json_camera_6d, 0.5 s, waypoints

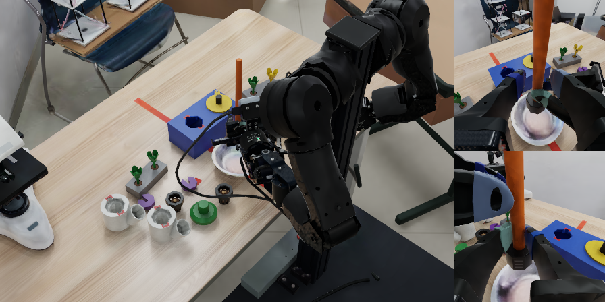R 30 -63 1350, -100 -1 1, 1 -74 67, 14. L 28 -84 1310, -25 -59 77, 97 -19 17, 30. Camera 1126, 0 -67 -74
{"right": {"position": [0.030, -0.063, 1.350], "rotation": [0.001, -0.673, -0.740, 0.010, -0.740, 0.673], "gripper": 0.014}, "left": {"position": [0.028, -0.084, 1.310], "rotation": [-0.044, -0.784, -0.619, 0.967, -0.190, 0.172], "gripper": 0.030}}

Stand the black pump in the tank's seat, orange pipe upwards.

{"right": {"position": [0.030, -0.063, 1.350], "rotation": [0.002, -0.670, -0.742, 0.011, -0.742, 0.670], "gripper": 0.000}, "left": {"position": [0.026, -0.089, 1.317], "rotation": [-0.043, -0.782, -0.622, 0.968, -0.187, 0.167], "gripper": 0.000}}
